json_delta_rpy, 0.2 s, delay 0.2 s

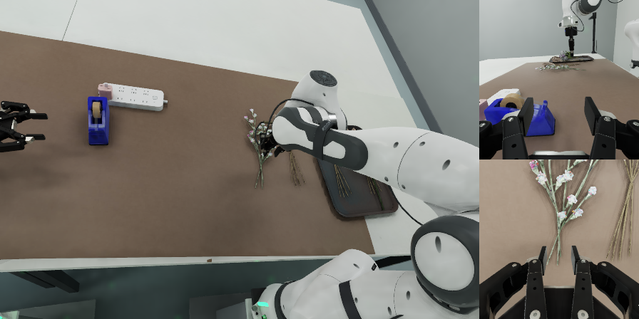R 449 -367 103, -1 0 -100, 0 -100 0, 37. L 456 294 126, 11 -99 0, -99 -11 -7, 62. Camera -36 -5 851, 49 -27 -82, -8 -96 27

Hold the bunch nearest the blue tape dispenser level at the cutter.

{"right": {"position": {"x": 0.0, "y": -0.5, "z": 0.8}, "rotation": {"roll": -0.1, "pitch": 0.0, "yaw": 0.0}}}
